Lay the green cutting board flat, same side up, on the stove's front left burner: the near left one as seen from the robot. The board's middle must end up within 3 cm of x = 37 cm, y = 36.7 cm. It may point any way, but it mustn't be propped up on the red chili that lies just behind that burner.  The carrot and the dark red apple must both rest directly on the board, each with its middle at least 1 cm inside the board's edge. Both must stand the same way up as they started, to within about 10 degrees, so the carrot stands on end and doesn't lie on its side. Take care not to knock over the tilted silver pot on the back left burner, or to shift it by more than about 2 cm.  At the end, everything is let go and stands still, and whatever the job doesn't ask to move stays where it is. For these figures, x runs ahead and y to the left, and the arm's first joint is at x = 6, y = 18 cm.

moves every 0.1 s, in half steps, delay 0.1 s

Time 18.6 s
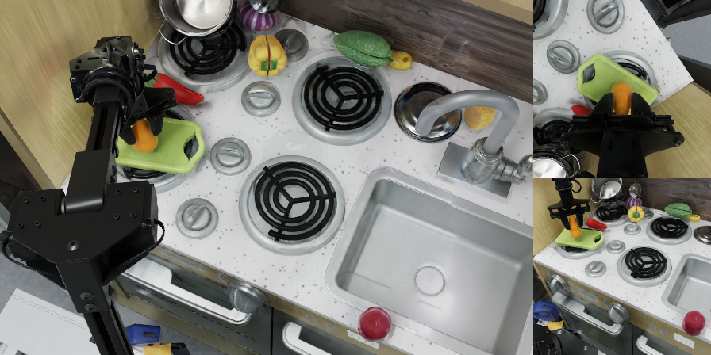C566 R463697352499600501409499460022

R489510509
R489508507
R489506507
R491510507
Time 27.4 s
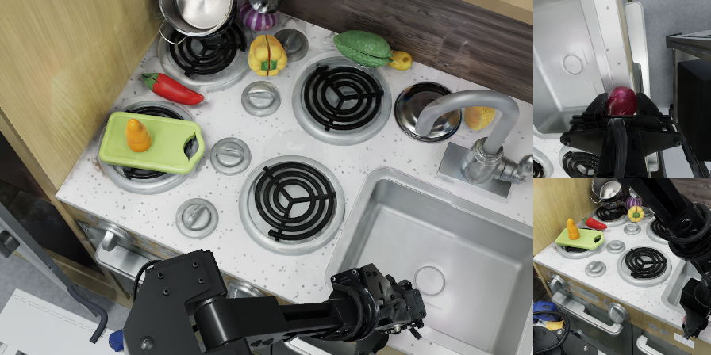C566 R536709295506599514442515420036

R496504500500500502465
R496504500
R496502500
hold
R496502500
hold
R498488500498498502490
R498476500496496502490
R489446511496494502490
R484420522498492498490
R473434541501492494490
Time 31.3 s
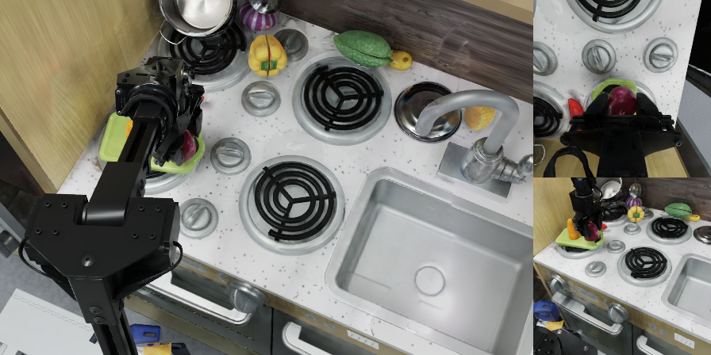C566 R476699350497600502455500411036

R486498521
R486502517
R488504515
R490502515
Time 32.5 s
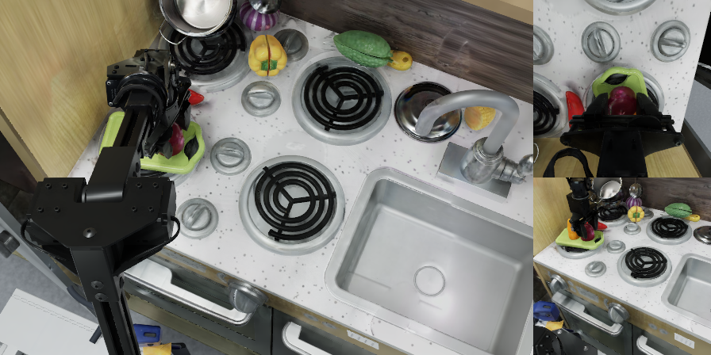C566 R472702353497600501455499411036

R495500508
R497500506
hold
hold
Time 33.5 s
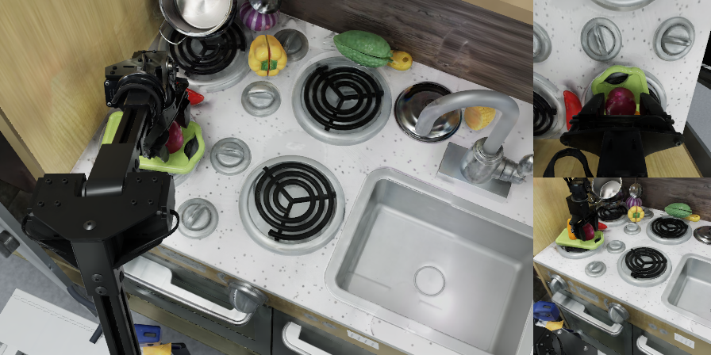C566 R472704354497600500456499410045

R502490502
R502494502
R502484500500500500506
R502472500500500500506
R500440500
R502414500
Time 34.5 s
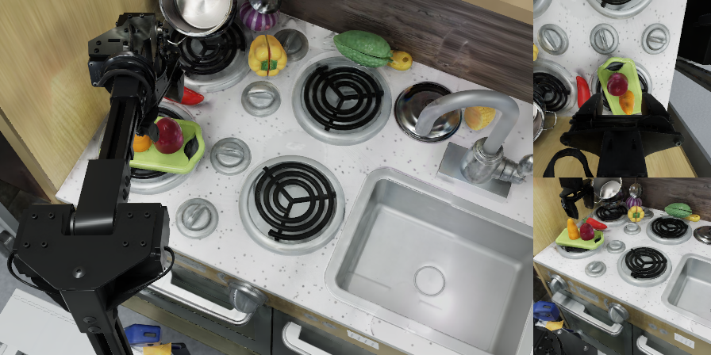C566 R472684352497600501457500410050

R511478493
R506490497
R506492499
R506494499
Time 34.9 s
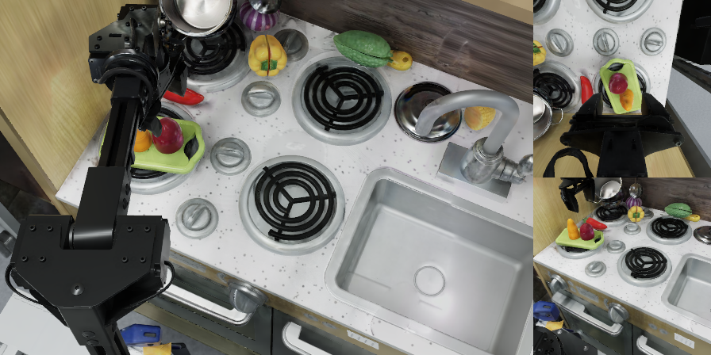C566 R473681352497600502456500410050

R506494499
R504494500
hold
hold
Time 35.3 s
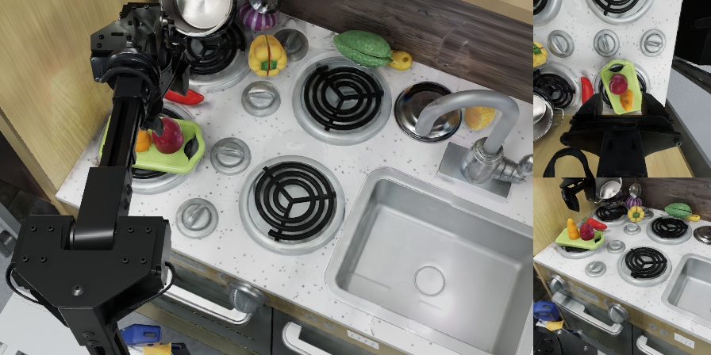C566 R474680352497600501456500410050

hold
hold
hold
hold
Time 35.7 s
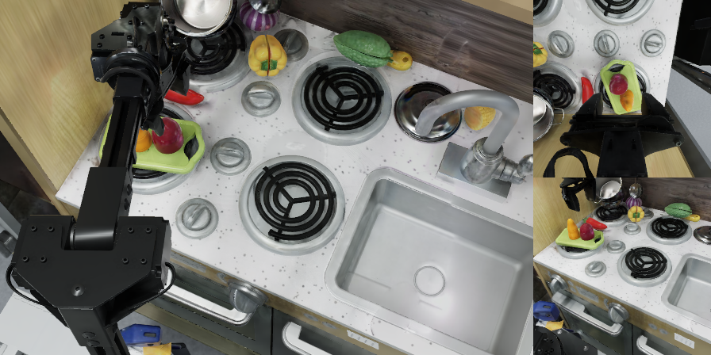C566 R474680352497600501457500410050

hold
hold
hold
hold
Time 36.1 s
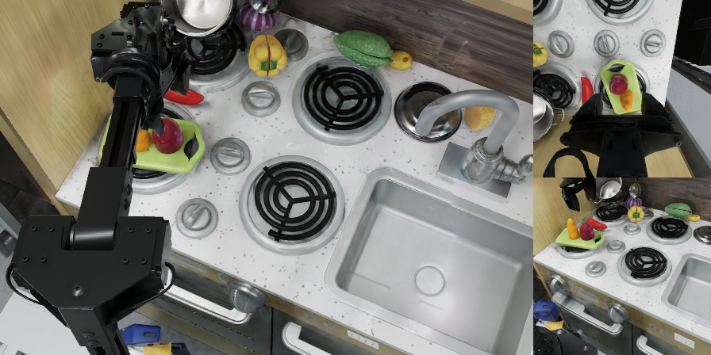C566 R474680352497600501457500410050

hold
hold
hold
hold
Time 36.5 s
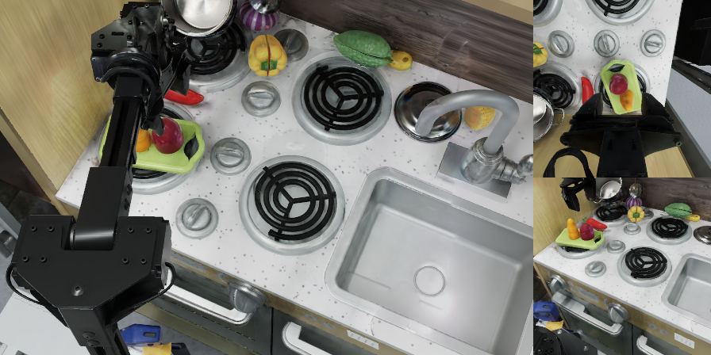C566 R474680352497600501457500410050

done
